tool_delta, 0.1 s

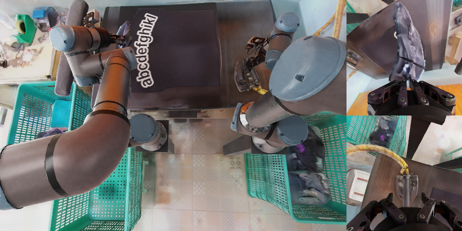R 363 883 485, 0 100 0, -96 0 -27, 87. L -293 689 551, 29 76 58, -91 3 41, 9. Camera 1036, -8 96 26, 100 8 0

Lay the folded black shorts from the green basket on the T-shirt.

R500500500 L449437596499501501491
